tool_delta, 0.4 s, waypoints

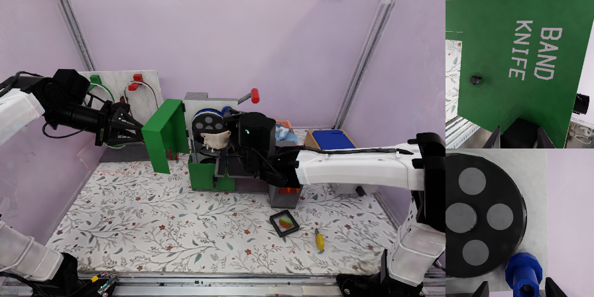R 16 327 521, -27 1 96, -2 -100 0, 49. L -223 322 451, 90 43 12, 42 -90 7, 35. Camera 647, -1 64 77, 100 1 0

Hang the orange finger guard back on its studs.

R493495441504495509501 L500500500500500500495
